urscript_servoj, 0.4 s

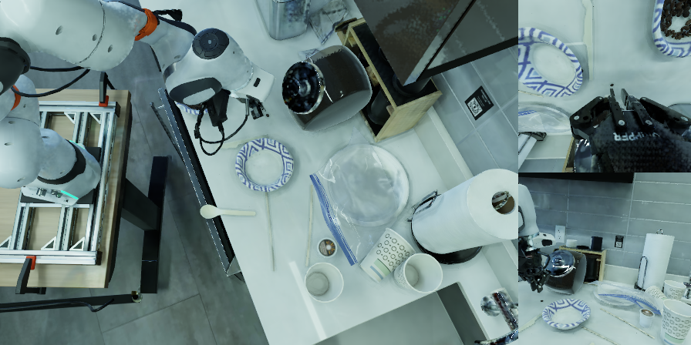R joints 12 5 6 -143 -2 166 1, 519 170 66, 27 9 -96, -31 95 0, 22. Camera 533 -333 1071, -1 30 -95, 100 2 0
servoj([0.2119, 0.0908, 0.0971, -2.4933, -0.0380, 2.8948, 0.0161])
rq_move(192)

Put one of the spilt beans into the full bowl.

servoj([0.1883, 0.1397, 0.1109, -2.4710, 0.0053, 2.9409, -0.0719])
rq_move(191)
